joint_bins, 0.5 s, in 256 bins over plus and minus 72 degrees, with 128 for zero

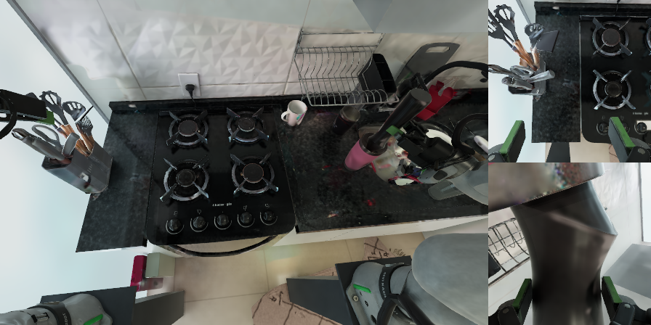R joints -36 21 -15 -145 91 80 31, 449 -527 399, 74 66 9, -66 71 25, 74. L joints 0 -63 -11 -160 -7 126 -5, 347 348 591, 47 1 -88, 3 -100 1, 85. Camera 72 1 901, 47 -9 -88, -10 -99 5

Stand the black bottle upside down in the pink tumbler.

127 139 129 134 128 127 118 104 128 128 128 128 128 128 128 255
